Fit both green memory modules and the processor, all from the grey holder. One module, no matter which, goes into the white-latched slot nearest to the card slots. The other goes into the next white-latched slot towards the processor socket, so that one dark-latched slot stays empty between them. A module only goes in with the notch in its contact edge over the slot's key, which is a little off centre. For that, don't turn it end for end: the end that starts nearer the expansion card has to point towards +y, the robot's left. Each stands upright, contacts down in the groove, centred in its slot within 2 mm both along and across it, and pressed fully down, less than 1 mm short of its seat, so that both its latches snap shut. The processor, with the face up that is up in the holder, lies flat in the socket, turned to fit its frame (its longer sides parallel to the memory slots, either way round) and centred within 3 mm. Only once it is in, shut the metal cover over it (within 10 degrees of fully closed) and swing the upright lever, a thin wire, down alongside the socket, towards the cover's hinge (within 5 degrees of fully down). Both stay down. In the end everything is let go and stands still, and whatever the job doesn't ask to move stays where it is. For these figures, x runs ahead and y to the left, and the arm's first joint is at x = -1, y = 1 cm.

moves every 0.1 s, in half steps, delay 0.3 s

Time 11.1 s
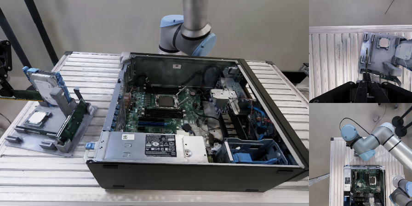C546 R431559311501600500501500600002

R704498575
R722510595
R722522609
R722532619
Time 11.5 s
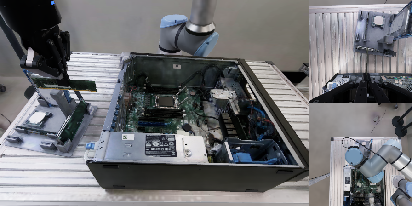C546 R460556318500600500501500600002

R700538617
R654536598
R602528568
R558520542
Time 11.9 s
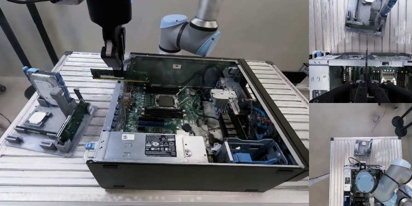C546 R487557330500600500501500600002

R530512522
R514506510
R506504504
R504504502
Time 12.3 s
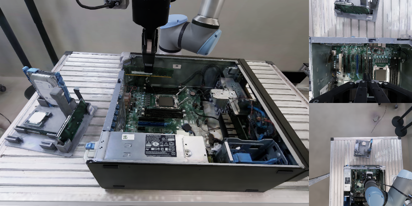C546 R501561340500600500501500600002

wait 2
R504522496
R516570488
R532634480
R554696482
R574730494
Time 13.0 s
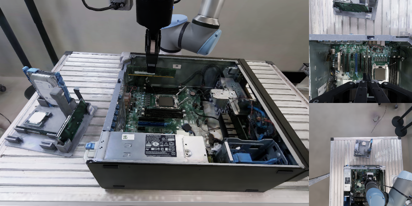C546 R503562340500600500501500600002

R582730510
R574690520
R554630520
R534578516
